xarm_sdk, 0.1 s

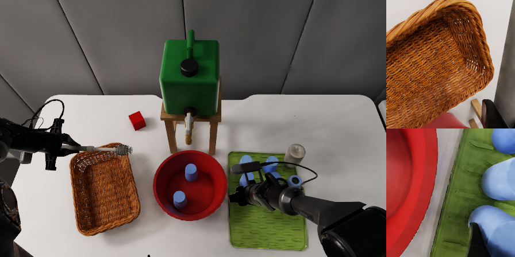R 293 -159 60, 34 8 -94, 23 -97 0, 38. L 373 366 170, 30 -38 -87, 94 -3 34, 14. Camera -6 -23 896, 54 4 -84, 5 -100 -2
right.set_servo_cartesian([293.1, -159.2, 59.5, -179.8, -20.6, 13.3])
right.set_gripper_position(327)
left.set_servo_cartesian([373.4, 366.0, 169.9, 159.0, 20.6, 80.8])
left.set_gripper_position(120)

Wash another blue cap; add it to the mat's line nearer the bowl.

right.set_servo_cartesian([288.3, -162.7, 51.5, -180.3, -19.2, 12.9])
right.set_gripper_position(0)
left.set_servo_cartesian([373.4, 366.0, 169.8, 159.0, 20.6, 80.8])
left.set_gripper_position(0)
